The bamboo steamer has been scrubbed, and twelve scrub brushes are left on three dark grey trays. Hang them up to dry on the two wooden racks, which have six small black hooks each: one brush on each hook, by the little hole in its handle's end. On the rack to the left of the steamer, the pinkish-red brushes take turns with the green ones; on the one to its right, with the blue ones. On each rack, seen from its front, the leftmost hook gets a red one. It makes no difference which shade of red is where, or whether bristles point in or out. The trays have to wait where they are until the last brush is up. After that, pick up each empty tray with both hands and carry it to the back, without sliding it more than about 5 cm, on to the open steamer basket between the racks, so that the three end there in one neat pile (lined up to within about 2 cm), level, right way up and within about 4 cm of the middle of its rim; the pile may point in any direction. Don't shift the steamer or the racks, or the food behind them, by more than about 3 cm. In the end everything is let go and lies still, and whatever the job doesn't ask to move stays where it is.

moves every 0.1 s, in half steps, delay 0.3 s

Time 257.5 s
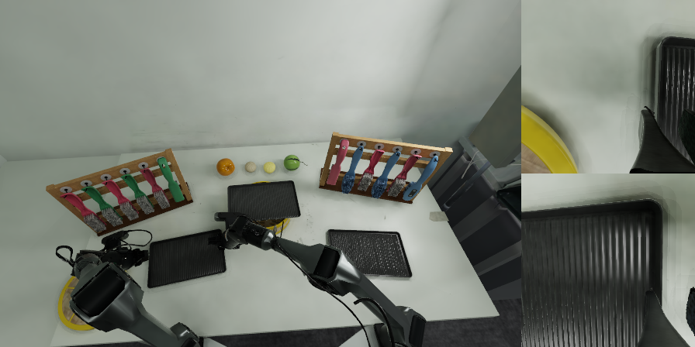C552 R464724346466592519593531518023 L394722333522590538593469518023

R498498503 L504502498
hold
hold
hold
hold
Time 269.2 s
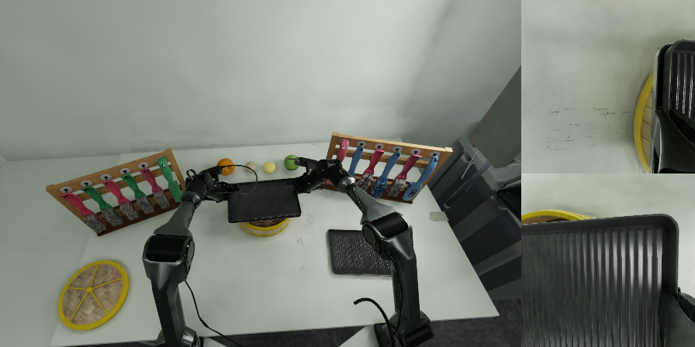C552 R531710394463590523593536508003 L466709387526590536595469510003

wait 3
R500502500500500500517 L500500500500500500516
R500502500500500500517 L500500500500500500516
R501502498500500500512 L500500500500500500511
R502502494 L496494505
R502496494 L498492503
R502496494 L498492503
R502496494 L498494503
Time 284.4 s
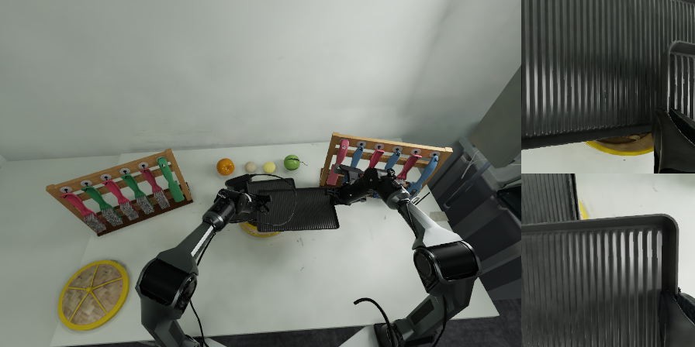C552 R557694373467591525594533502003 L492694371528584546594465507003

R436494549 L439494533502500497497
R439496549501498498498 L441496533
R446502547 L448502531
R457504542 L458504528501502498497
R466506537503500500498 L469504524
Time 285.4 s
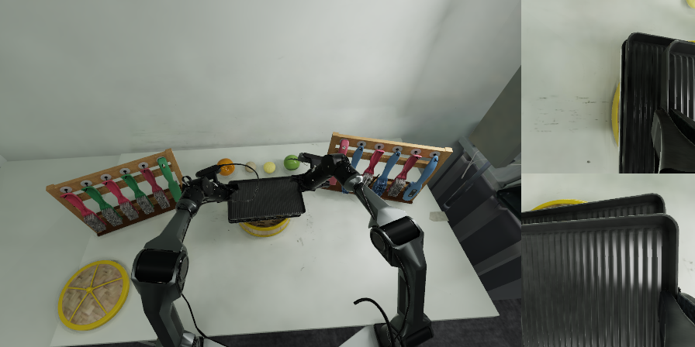C552 R532699389466591523594534506003 L467698384527584547593465510003

R502500517 L503500505
R501500518 L502500507
R501500521 L502500507
R502498520 L502498507
R504494518507502498498 L505492507
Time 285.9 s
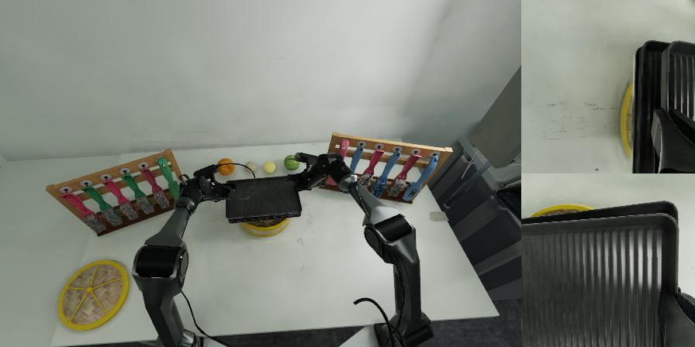C552 R530701391466591522594534506003 L466701385527585546593465511003

R506488515507502498498 L505488504
R506486515507502498498 L506484502
R505486514507500498498 L506484502
R506486512506502499498 L507484501
R507488511 L508486499
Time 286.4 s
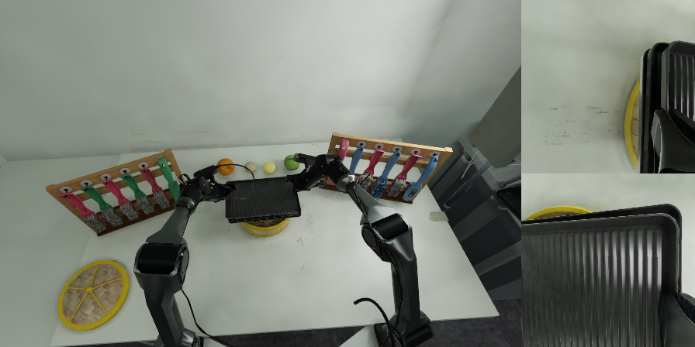C552 R530703392466592521594534506003 L465702386527585546593464511003

R507492508 L507488498
R505492507 L505490497
R503494505 L505492497
R502496504 L505492497
R500496503 L505494497
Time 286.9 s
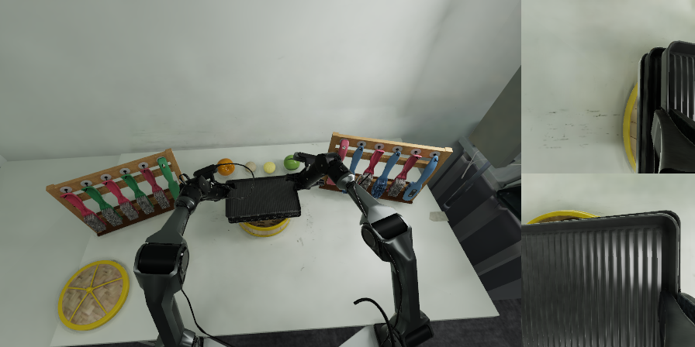C552 R530702392466591523594533506003 L465702387527584547593464510003

L505496497
L505498497
L504500498
L504500498
hold
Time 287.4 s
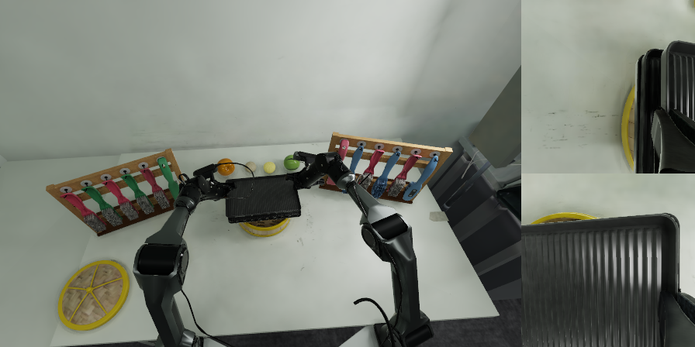C552 R530701393466591523594533507003 L465701387528584547593464510003

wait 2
R500504503 L502506497
R499506507502498501497 L504512495
R500508510 L505518494499498502497
R500508510 L505522491
R500514513503496502497 L506524492
R500516513 L506526492496498502497
R500514513 L505524494
R498518509 L503526492
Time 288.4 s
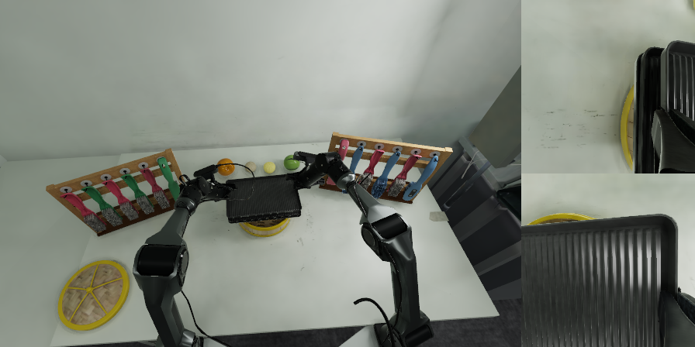C552 R530702393467591523594532508003 L466701386527583548592463511003

R498524503498498503497 L503526492
R497528500 L503528492
R499524502 L503528492
R498524503 L502530494
R498526503 L504532495
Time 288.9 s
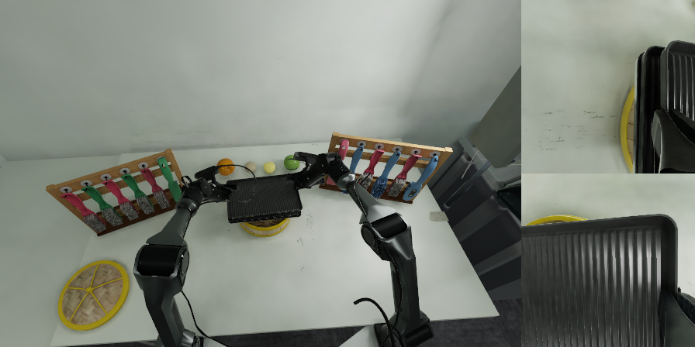C552 R531704394466591523594533509003 L466702386527583549592464511003

R498528503 L504536495
R499530502 L504538495
R499524502 L502532494
R498518503 L502526494
R498514503 L502522494
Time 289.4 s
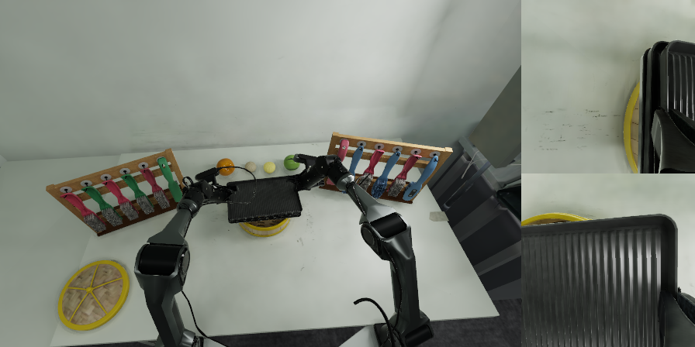C552 R531706394466591523594533509003 L467705386526583549593464511003

R498512503 L502520494
R498512503 L502520494
R499512502 L502518494
R497510500 L502516494
R497510500 L502516494
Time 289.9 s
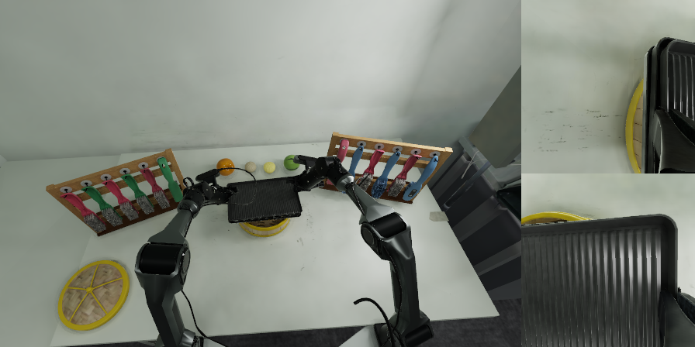C552 R531707394466591523594533509003 L467706386527583549593464511003

R498510499 L502516494
R498510499 L501514496
R500500500 L500500500500500500498
R500500500500500500497
hold
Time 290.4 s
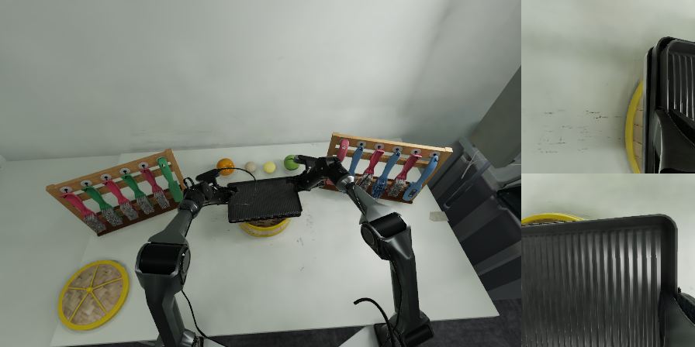C552 R531707395466591524594533509003 L467706386526583549593464511003

hold
R500500500500500500516 L500500500500500500517
R498502499500500500516 L500502500500500500517
R500502497500500500512 L497500500500498500511
R500502490 L489502501497494498500
R500498490 L489504501497492498500
R500498490 L489502501497494498500
R500498490 L490502500498494499500
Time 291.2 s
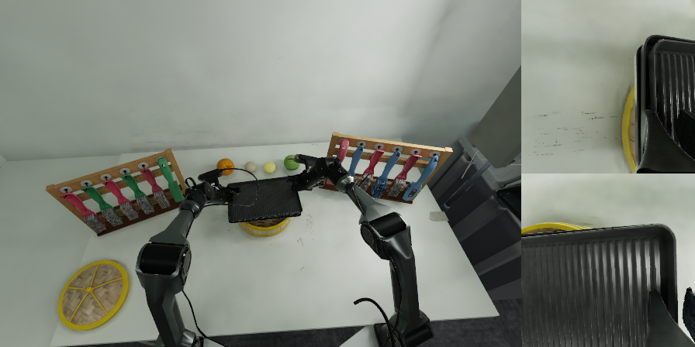C552 R531708396465590526594534508019 L468706386527583549593465508018

R504490485 L491496493
R506482482 L491490485
R514462473 L487474467
R520444465 L486456453
R523434444502500501500 L486434440
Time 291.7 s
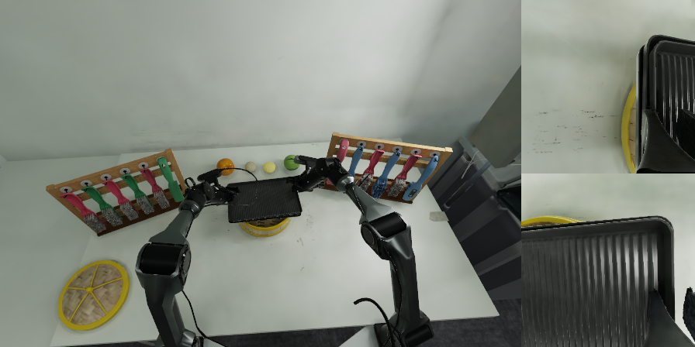C552 R532708394466591524594533508019 L467706385527583549593464511018

R523434429 L485416438510498500500
R520442422500500500500 L484416436510498500500
R515448423 L486424436510498500500
R507460439 L489438453510500500500
R502464438 L490442454510500500500
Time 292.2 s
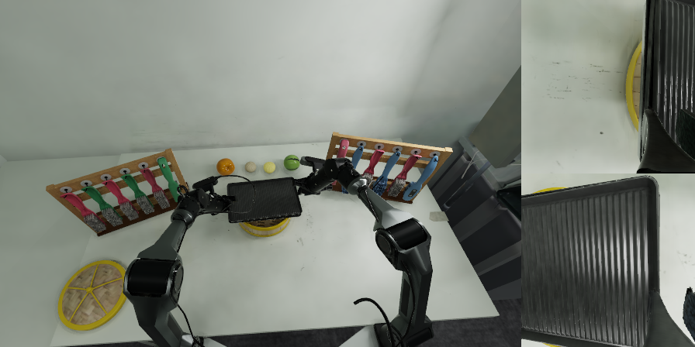C552 R537697382466591523594533508019 L466699370528586543593464512018

R504468440500498500500 L490442454512498501500
R504468442 L492444455512498501500
R502476461 L491454475512498501500
R500480467 L492458484512498501500
R501482470 L494460485513498503500
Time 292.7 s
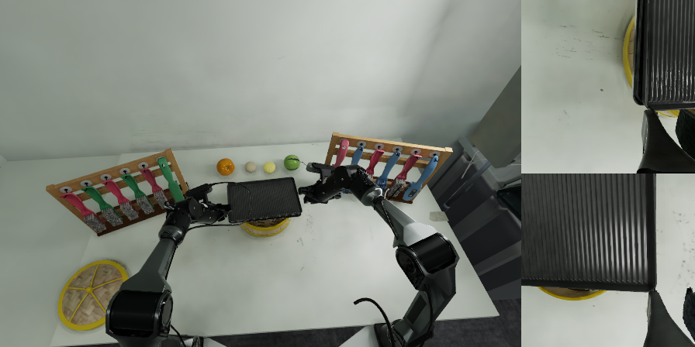C552 R539690369466591522594533508019 L465692357528586543593464512018

R501482470502502501500 L492460484514498501500
R501482473 L491460488514498501500
R500484477 L493464492513500500500
R499486482 L495464496512500501500
R500486484504500501500 L495466496512500501500
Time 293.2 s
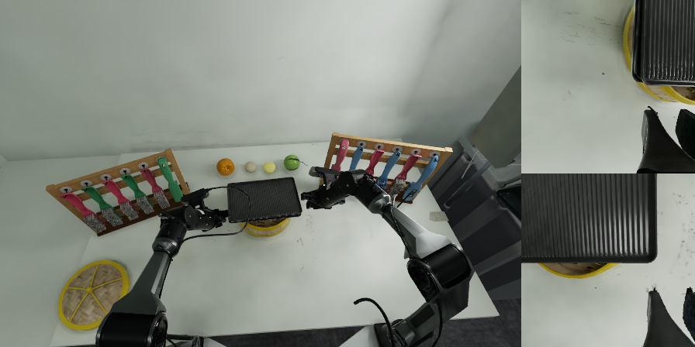C552 R539687362466591522594533508019 L464688351527586544593464512018

R500488484 L495466496513498500500
R500488484 L495466496513498500500
R496488492 L494468501513498500500
R497490498 L495472506512498501500
R497492500 L495474509512498501500
